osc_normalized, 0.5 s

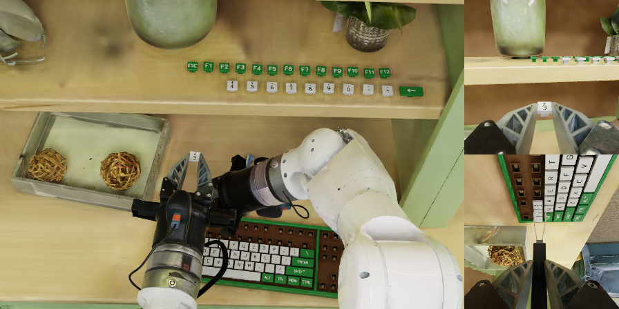R 566 32 131, 9 72 -68, -99 14 1, 15. L 539 26 319, 99 -11 -5, -11 -99 -1, 15. Camera 9 -17 1196, 53 -1 -85, 0 -100 2

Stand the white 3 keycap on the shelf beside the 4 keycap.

[0.008, 0.021, -0.052, 0.000, 0.000, 0.000, 1.00, 0.209, -0.112, 0.240, 0.007, 0.058, 0.045, 1.00]
